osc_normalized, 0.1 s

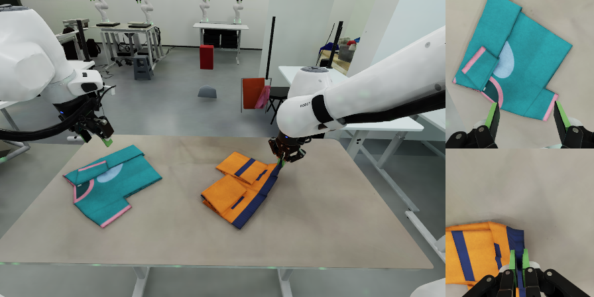R 495 -228 79, 8 0 -100, -61 -79 -4, 12. L 433 363 198, 20 -5 -98, -26 -97 0, 69. Camera -76 6 578, 79 -3 -61, -1 -100 3

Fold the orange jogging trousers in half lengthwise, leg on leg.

[-0.008, 0.006, 0.040, -0.001, -0.011, -0.004, 1.00, 0.003, -0.015, 0.016, -0.002, -0.003, -0.021, -0.10]
